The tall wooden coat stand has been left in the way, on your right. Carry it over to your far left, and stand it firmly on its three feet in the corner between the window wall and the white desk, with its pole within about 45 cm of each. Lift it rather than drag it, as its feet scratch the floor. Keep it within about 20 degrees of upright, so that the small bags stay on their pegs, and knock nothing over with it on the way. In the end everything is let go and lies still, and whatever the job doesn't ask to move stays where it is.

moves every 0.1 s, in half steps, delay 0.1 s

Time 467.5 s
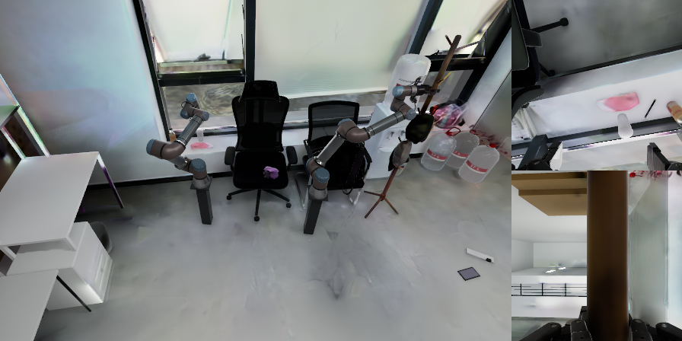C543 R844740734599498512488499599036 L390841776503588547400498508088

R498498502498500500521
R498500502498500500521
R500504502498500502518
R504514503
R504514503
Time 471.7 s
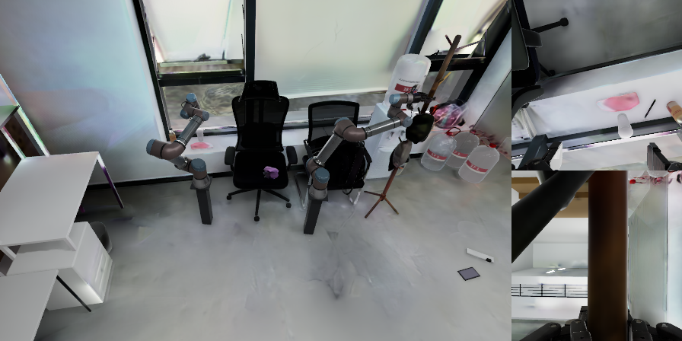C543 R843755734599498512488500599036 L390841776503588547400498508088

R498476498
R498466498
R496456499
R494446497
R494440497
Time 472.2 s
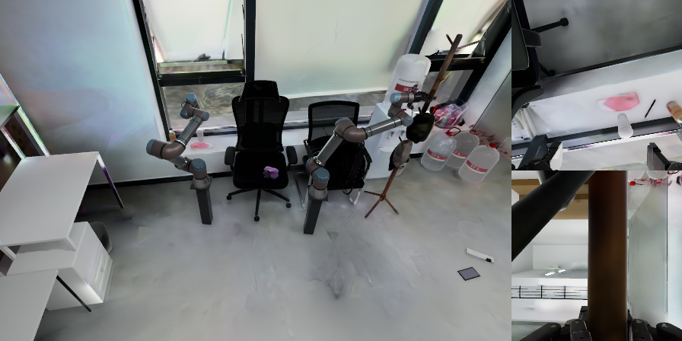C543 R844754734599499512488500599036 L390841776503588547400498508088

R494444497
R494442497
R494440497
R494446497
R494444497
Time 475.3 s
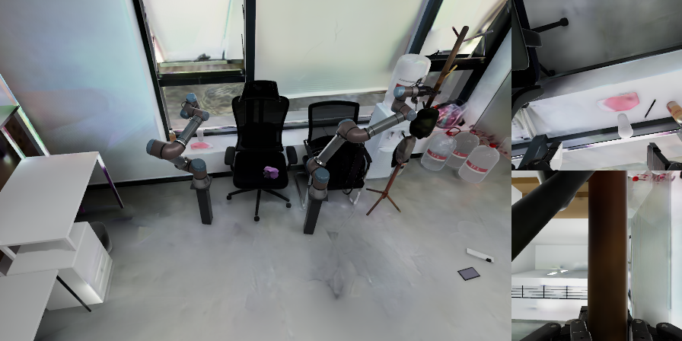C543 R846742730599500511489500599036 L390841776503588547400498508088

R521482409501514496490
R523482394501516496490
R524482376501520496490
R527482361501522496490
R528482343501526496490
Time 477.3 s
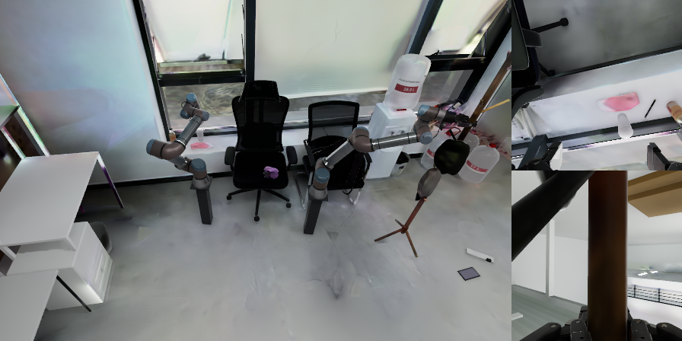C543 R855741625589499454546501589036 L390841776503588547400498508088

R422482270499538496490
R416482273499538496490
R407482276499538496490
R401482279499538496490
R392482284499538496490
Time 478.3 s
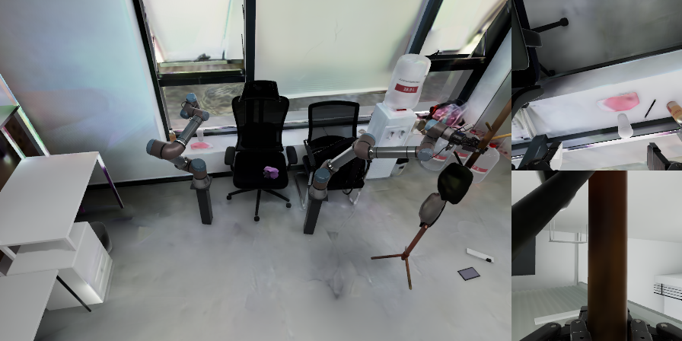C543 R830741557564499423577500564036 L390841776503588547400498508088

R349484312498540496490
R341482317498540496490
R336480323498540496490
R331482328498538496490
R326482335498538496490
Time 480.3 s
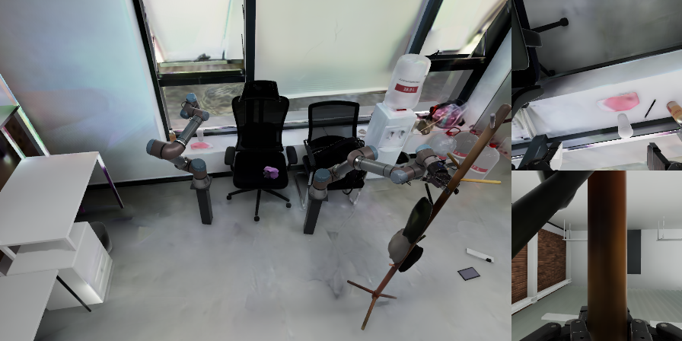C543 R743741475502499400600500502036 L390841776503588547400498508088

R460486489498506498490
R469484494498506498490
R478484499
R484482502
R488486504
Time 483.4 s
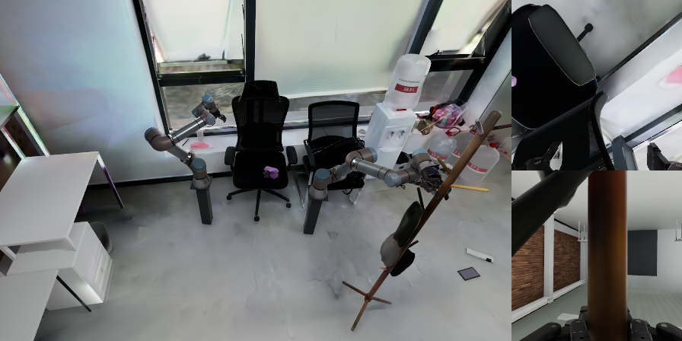C543 R729743468493499400600501493036 L438841769525588541416498554088

R540500515 L473500510500492500500
R540496517 L488500504
R539492517 L494500501
R537488519
R537486521
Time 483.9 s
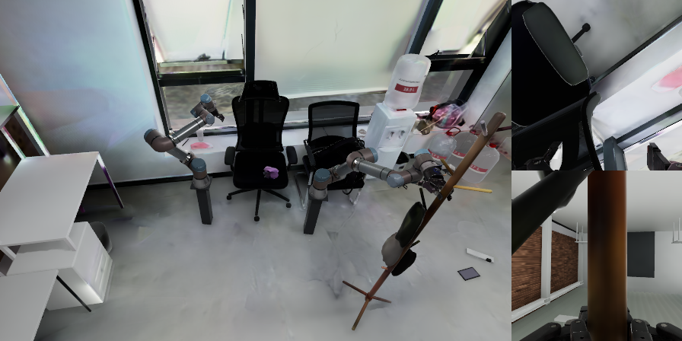C543 R734744469494500400600501494036 L434841770523588542414498551088

R537486521
R537486521
R537486521
R537486519
R537486519
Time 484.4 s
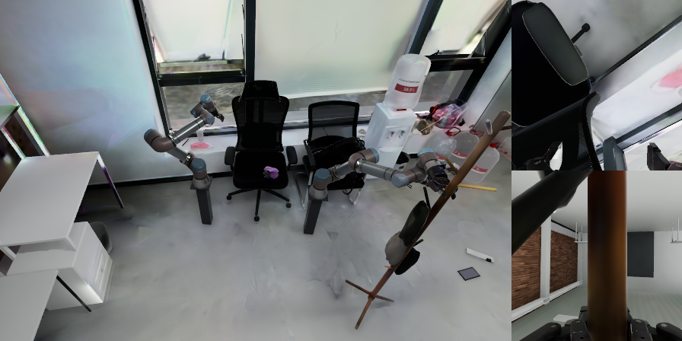C543 R740744472494500400600501494036 L433841770523588542414498551088

R537486519
R528486517
R518486514
R509486511
R503486510
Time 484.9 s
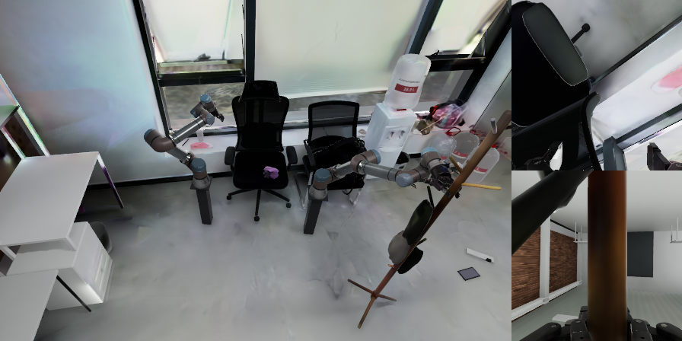C543 R745744473494500400600501494036 L433841770523588542414498551088

R499486508
R499486508
R497486506
R497486506
R497486506
R495486509
R495484511
R492482515
R490478519
R484470530
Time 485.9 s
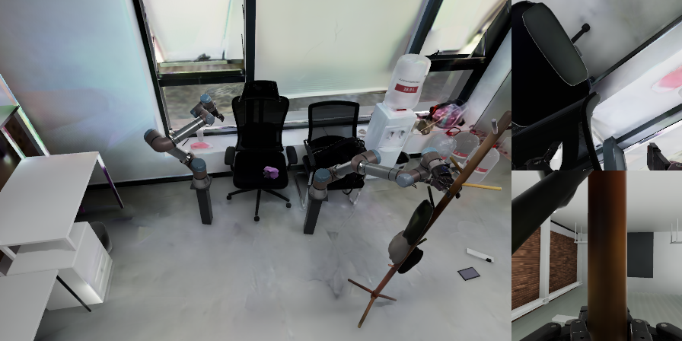C543 R746745473494500400600502494036 L433841770523588542414498551088

R481466537
R477468541
R475468543
R475470543
R481472537
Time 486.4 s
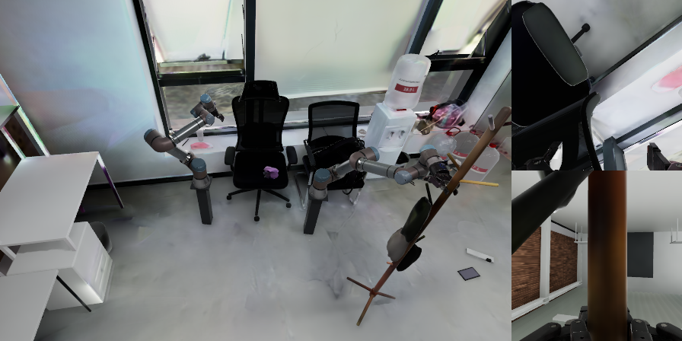C543 R744743477494500400600502494036 L433841770523588542414498551088

R480474535
R482476533
R482476533
R482478533
R484478532
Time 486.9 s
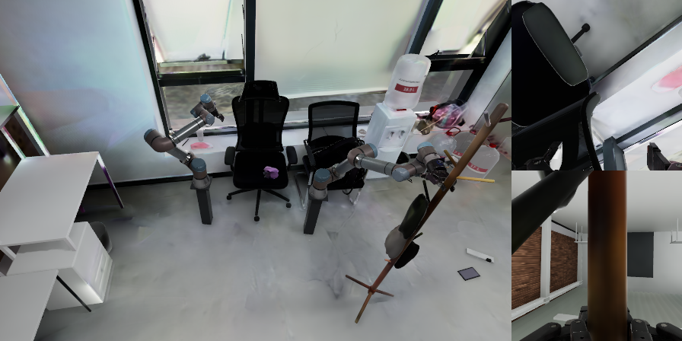C543 R742741481494500400600502494036 L433841770523588542414498551088

R485478526
R487480526
R487480524
R487480524
R489480524
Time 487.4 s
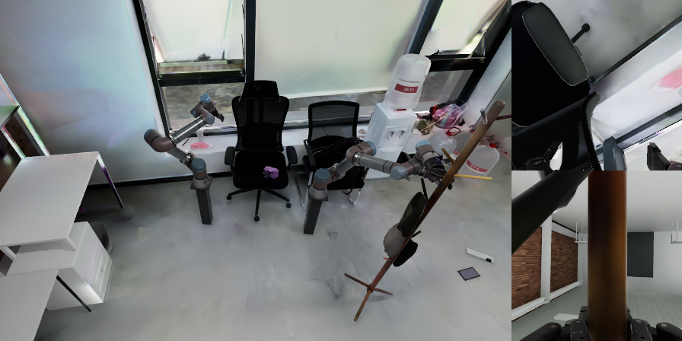C543 R740741484494500400600502494036 L433841770523588542414498551088

R489480522
R489480522
R488480520
R490482519
R490482517
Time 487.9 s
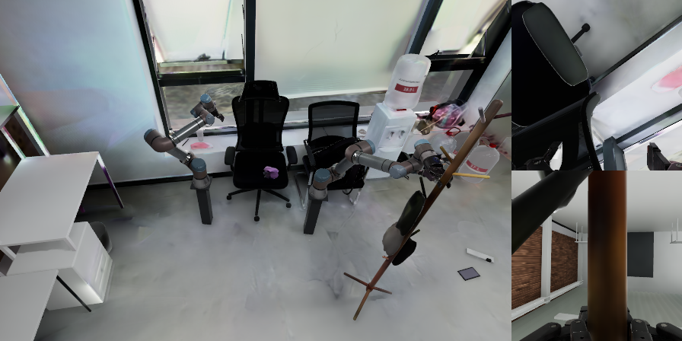C543 R739740486494500400600502494036 L433841770523588542414498551088

R490482517
R492482517
R492482517
R492482517
R492482517
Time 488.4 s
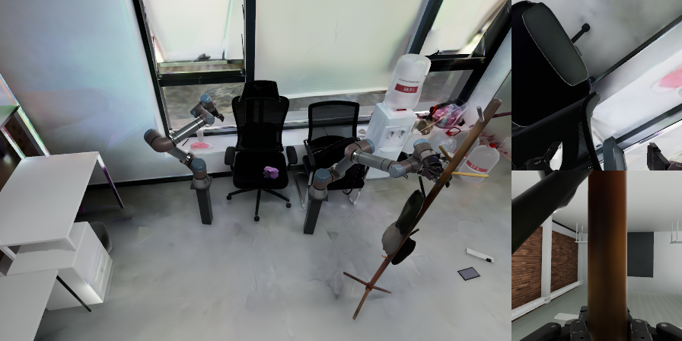C543 R738740487494500400600502494036 L433841770523588542414498551088

R492482517
R490482517
R490482517
R490482517
R492482515
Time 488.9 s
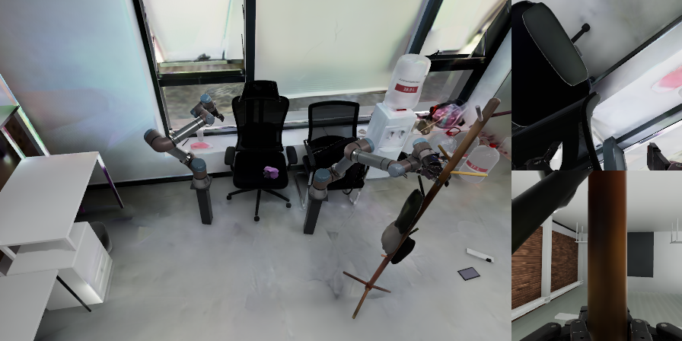C543 R738740488494500400600502494036 L433841770523588542414498551088

R494482513
R493482511
R495482509
R495482509
R495482509
R495482509
R495482509
R495484509
R495484509
R495484509
R495482509
R495482509
R495482509
R495482509 L510502497500502500500
R495482509 L519502493498506500500
R493482507 L534502486500510500500
R491482507 L548502480500514500500
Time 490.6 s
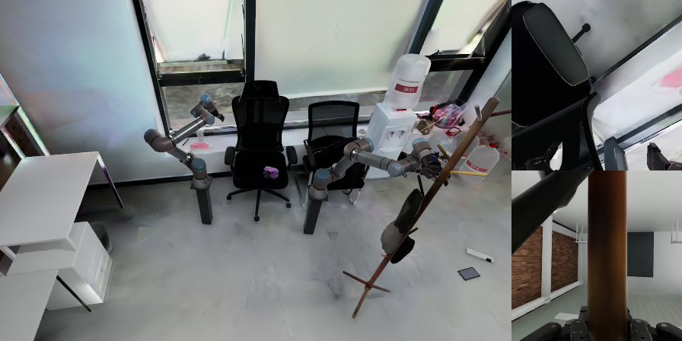C543 R737740489494500400600502494036 L434841770523588542414498551088

R486482504498502498490 L567500469500522500500
R482482500 L581500459500526500500
R473482497498504498490 L600500447500534500500
R467482492498506498490 L615498435500540500500
R458484487498506498490 L628498417500546500500
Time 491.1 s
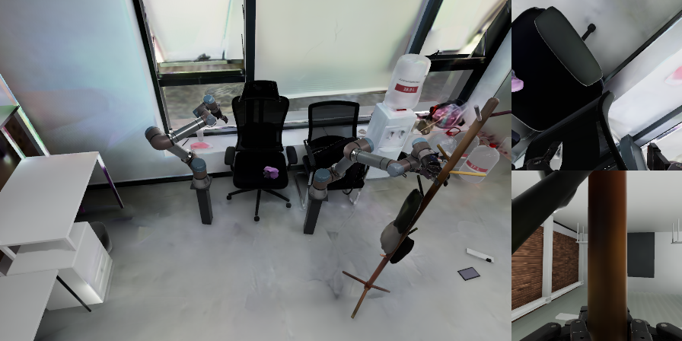C543 R736740488494501400600502494036 L443841766527588539420498559088

R449484482496508499490 L641496403502550500500
R438486476496510499490 L645494387502554498500
R430486471496512499490 L645494377502556498500
R417486464496514499490 L640492365504556498500
R408488459498516498490 L635490358504558498500
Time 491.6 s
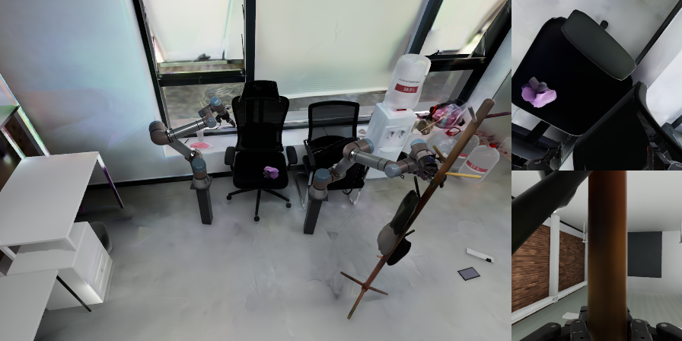C543 R730739485490500401599502490036 L463841752536588532437498578088

R394486457498518498490 L626488349504558498500
R381486455498520498490 L619486342503558496500
R367486453498522498490 L610486335503558496500
R356486450496524499490 L601484330503558494500
R343486452496526499490 L590484323503558494500
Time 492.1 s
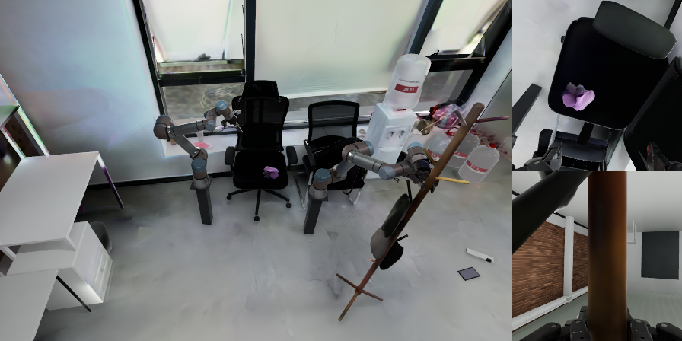C543 R713740477480500402598502480036 L485839728546586520466497594088

R333486453496528499490 L582482320503558494500
R319486455496530499490 L571480315503556492500
R311486458496530499490 L563478313503556492500
R300486463496532499490 L550476308503556490500
R294486468496534499490 L542474307503556490500
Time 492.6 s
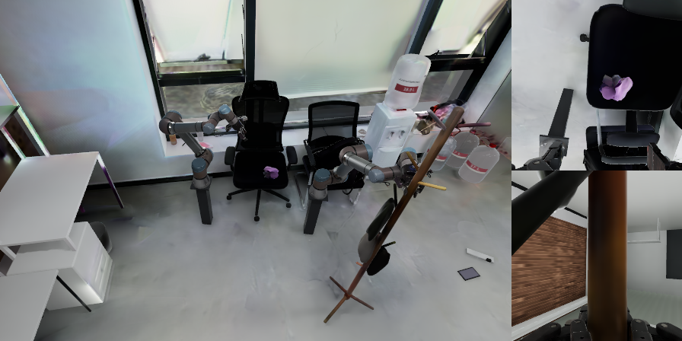C543 R688740469466500406594502466036 L497836701553584506495496600088

R287486475496534499490 L529472305502556488500
R284486481496536499490 L519470304502556488500
R281486490496536499490 L509466303502554486500
R280486496496536501490 L499464305500554486500
R279486506496536501490 L489460306498554484500
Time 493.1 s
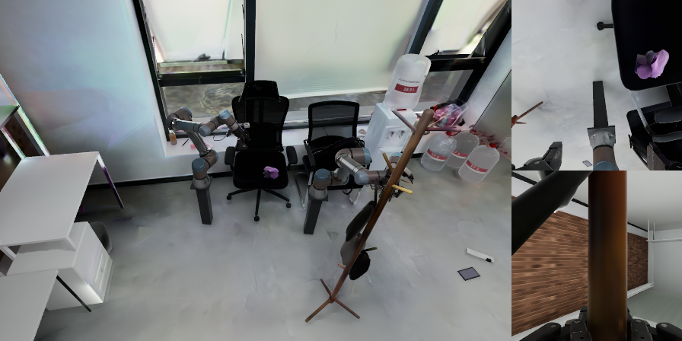C543 R657739464450500414586501450036 L502832671558581491523494597088

R278486512496536501490 L479458307498554484500
R279486522496536501490 L469454308496552482500
R280486528496536501490 L462452311495552480500
R281486538496536501490 L450446315493550481500
R282488544496536501490 L442444318491550479500
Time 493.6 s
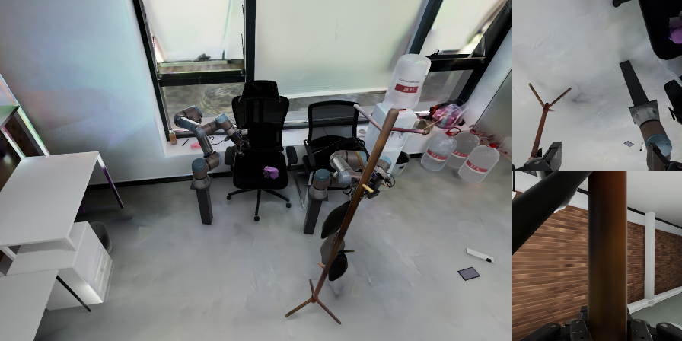C543 R624739465434499424576501434036 L499826642560576474549492587088

R285488554496536501490 L433438323491550479500
R286488560496536501490 L427434326489548479500
R289486569496536501490 L420428333487548477500
R292486575496536501490 L413422338485546478500
R295486585496536501490 L407414345481544476500
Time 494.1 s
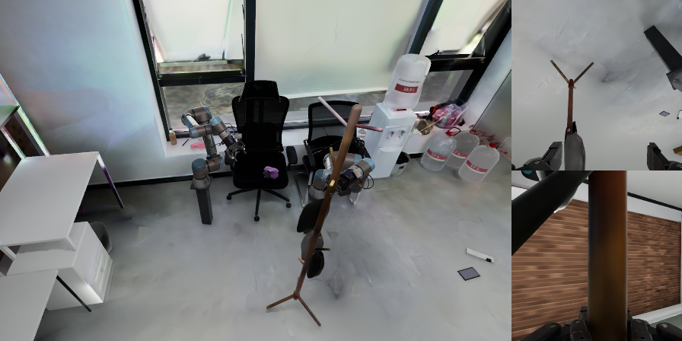C543 R594740470423499437563501423036 L490818618558569457567490574088

R298488590496538501490 L402408351479542476500
R301488598496538501490 L398396362475540475500
R304488606496538501490 L397388370471538476500
R309486613496538501490 L399372386464534474500
R314488619496538501490 L400360398460532475500
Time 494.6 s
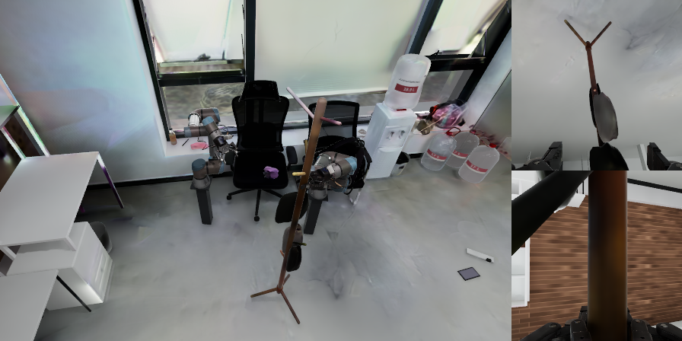C543 R563739482412499453547501412036 L476805595554556438580487558088

R319488626496538502490 L413348420457524475500
R321488632496536502490 L424338441453518478500
R326486639496536502490 L448338468451510480500
R331486645496536502490 L466340490450502484500
R338486652496538502490 L490352513452496488500
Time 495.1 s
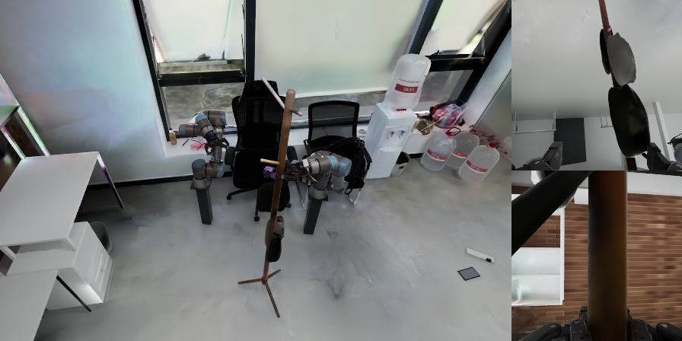C543 R533739502404499472528500404036 L462780581551531420586488550088

R344486655498538502490 L506366530455490492500
R353486658498538502490 L519386540461486493500
R361488661498536502490 L528402545465486496500
R371488660498536502490 L530422545471486498500
R379488659498534502490 L530438543476486499500
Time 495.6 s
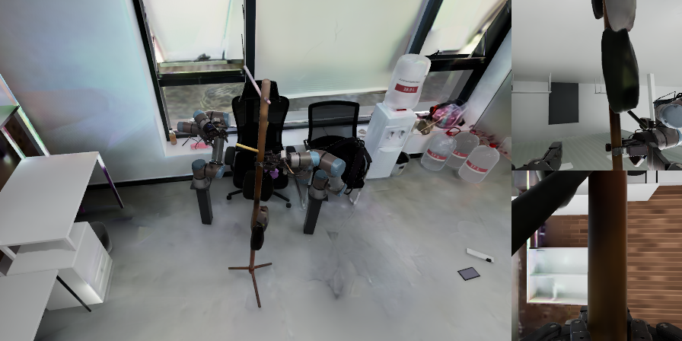C543 R509739524400498491509500400036 L463761585555510417583496555088

R391488655496532502490 L525452535482488500500
R399488652496532502490 L520464530486490500500
R412488644496530502490 L513476521492494499500
R419488639496528502490 L508486515494496499500
R430488630498526502490 L505492509
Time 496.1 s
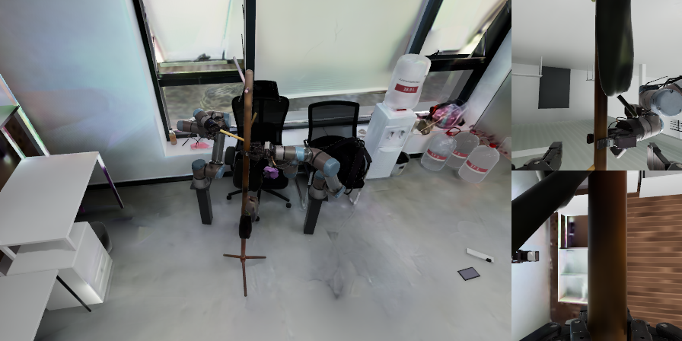C543 R492739546400498508492500400036 L466754589560502420580501560088

R439488623498524502490 L503496506
R448488610498522502490 L502498504
R454488601498518502490
R463488589498516502490
R470488578498514502490
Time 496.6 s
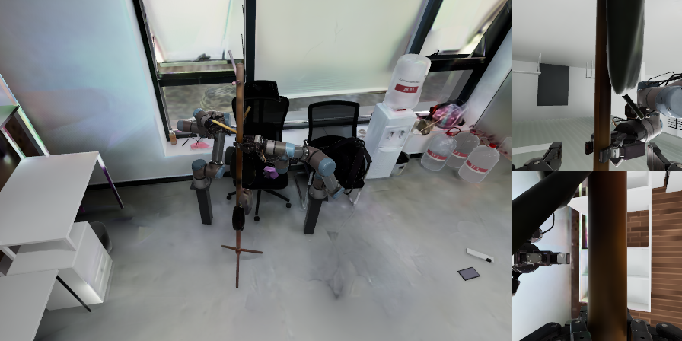C543 R483739562402498519481500402036 L467753590561501420579501561088

R476488568499512504490
R481488559499510504490
R488488548499508504490
R491490539498506502490
R496490529498506502490
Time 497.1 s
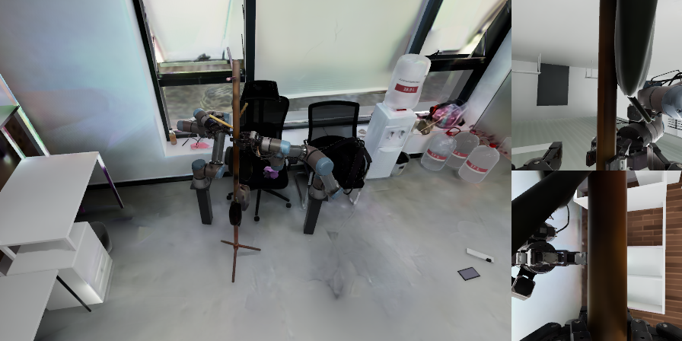C543 R477739572403498526474500403036 L467754590561501421579501561088

R499488522
R502486518
R504486514
R503488510
R503490508
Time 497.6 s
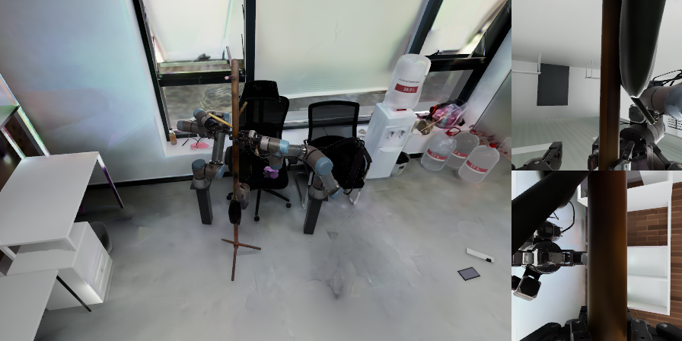C543 R476739575404498528472500404036 L467754590561501421579501561088

R505490505
R505490505
R504490503
R504490503
R504488503
R504488503
R504488503
R505488505
R505488505
R505490505
R505490505
R504490503 L507500491
R506490503 L516500484500498500500
R506488503 L536500463500492500500
R506488503 L552500447502488500500
R506488503 L572500430502484500500
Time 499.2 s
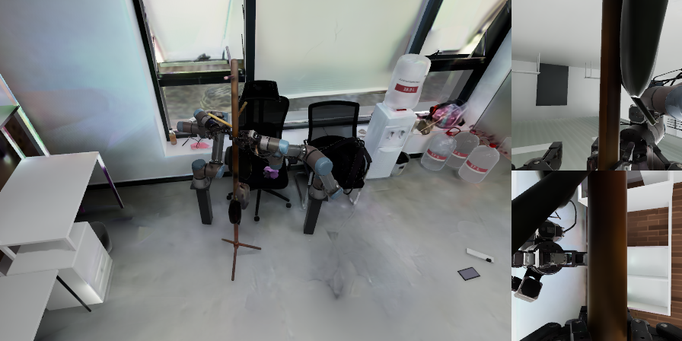C543 R476739575404498528472500404036 L468753589562501421579502562088

R506488503 L586502416502480500500
R506488503 L590502416502480500500
R506488503 L590502418500480500500
R506488503 L580502429500484500481
R506488503 L571502439500486500481
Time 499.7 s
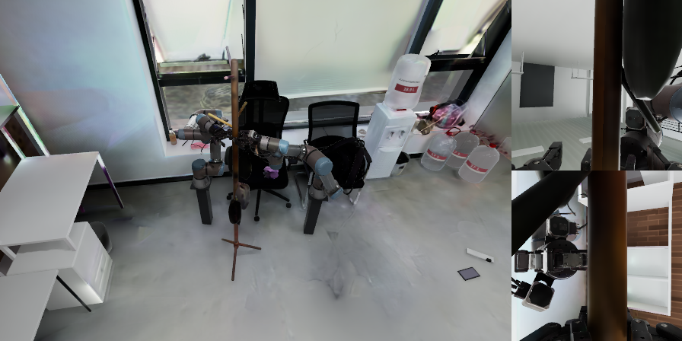C543 R476739575404498528472500404036 L480753577569502427573501569088

R506488503 L554502453500490500481
R506488503 L542500464500492500490
R506488503 L527500476500494500460
R506488503 L516500486500496500460
R506488503 L509500493500498500460
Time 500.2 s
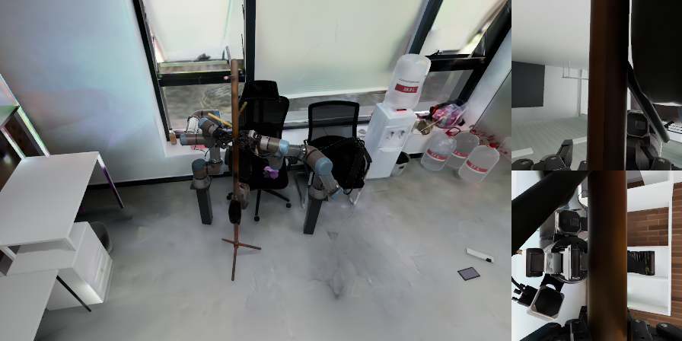C543 R476739575404498528472500404036 L488754570573502431569501573069

R506488503 L506500497500498500460
R506488503 L504500499500500500460
R506488503 L502500500500500500460
R507488505 L502500500500500500464
R505488505 L500500500500500500464
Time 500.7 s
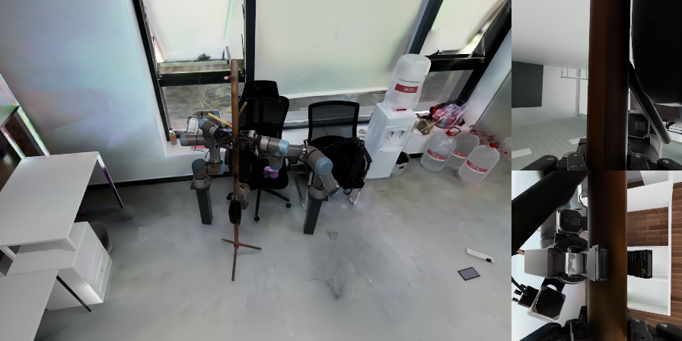C543 R476739575404498528472500404036 L489754569573502432568501573037

R505488505 L500500500500500500464
R505488505
R505488505
R505488505
R505490505
R504490503
R504492503
R504492503
R504492503
R504492503
R504492503
R504492503
R504492503
R504492503
R504492503
R504492503
R504492503
R504492503
R504492503498500502540
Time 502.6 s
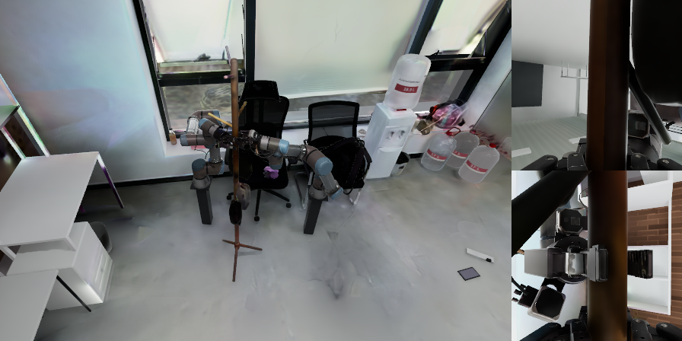C543 R476739575404498528472500404036 L489753569573501432568501573037

R506492503498500502540
R506492503498500502540
R506492503498500502540
R514498496500500500540
R517508490502500498529 L499494504
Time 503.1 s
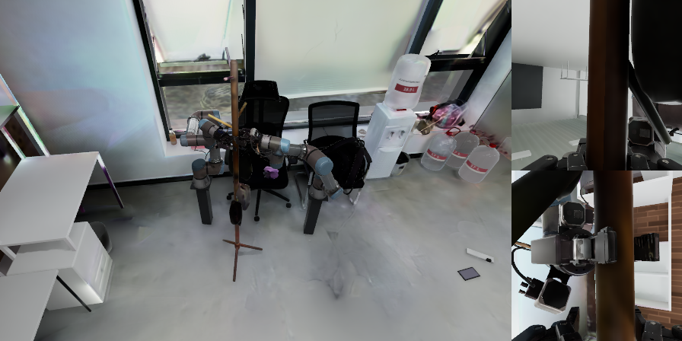C543 R478737576404496528472498404066 L489754569573503432568500573037

R540508483502496498514 L499494504
R564506478500492498511 L499494504
R595504470500488500506 L499494504
R618504465500484500500 L499494504
R630504463500482500500 L499494504
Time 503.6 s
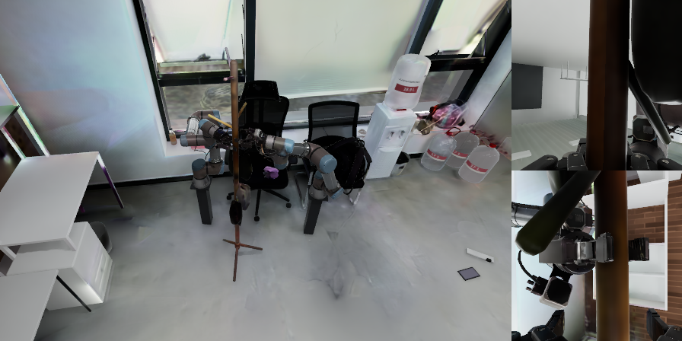C543 R485737574403497526474499403087 L489755569573503432568500573037

R633506465502482500500 L499492506
R611506472502484498500 L499492506
R592506478502488498500 L499492506
R560506484502492498500 L499492506
R537506489 L499492504
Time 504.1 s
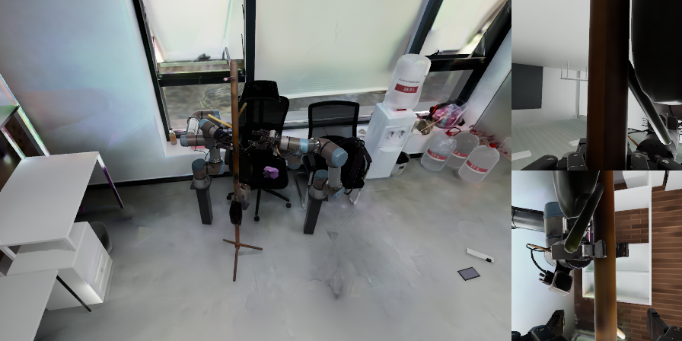C543 R503737570402497518482499402087 L489755569573503432568500573037

R519506492 L499492506
R507506495 L499492506
R503506496 L499492506
R499504496 L499492506
R499504496 L499492506
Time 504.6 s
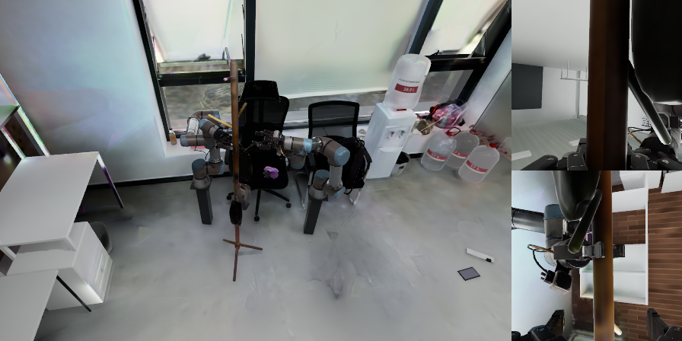C543 R506737569401497516484499401087 L489755569573503432568500573037

R500504498 L499492506
L499492506
L499492506
L499492506
L499492506
L499492506
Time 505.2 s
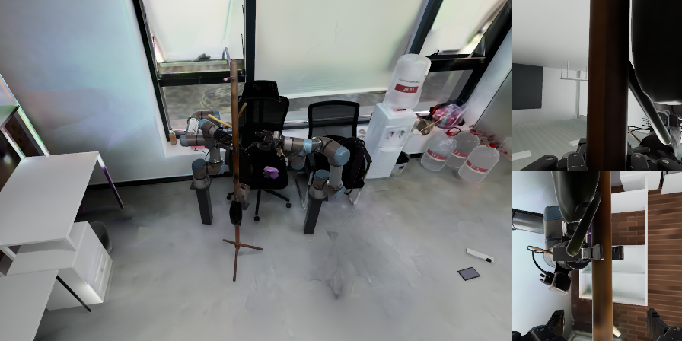C543 R506738569401497516484499401087 L489755569573503432568500573037

L499492506
L499492504
L499492504
L496492502
L492492499
L487492494498504500490
L481492490
L471492481498508500490
L462492475498510500490
L449492464498514500490
L438492458498516500490
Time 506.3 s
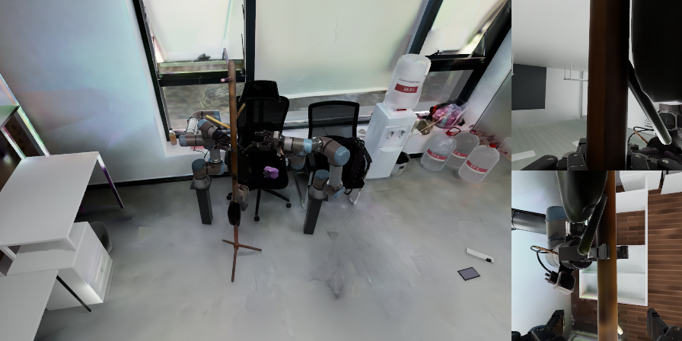C543 R506738569401497516484499401087 L486755566572503430570500572037

L421492448498520500490
L408492439498522500490
L390490431496526501490
L376490427496528501490
L359490423496532501490
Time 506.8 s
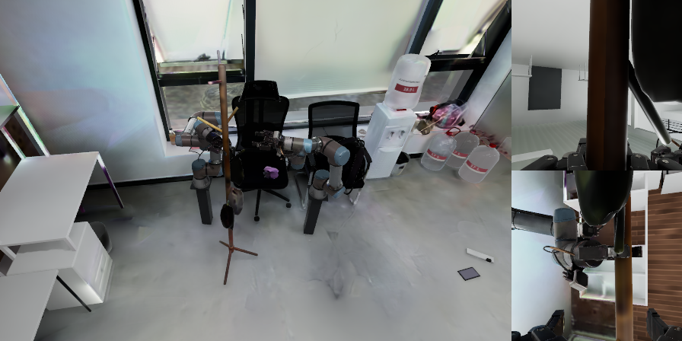C543 R506738569401497516484499401087 L474755557564503423577500564037

L345490421496534501490
L327490421496538501490
L312490421498540500490
L295490427498542500490
L284488433498544500490
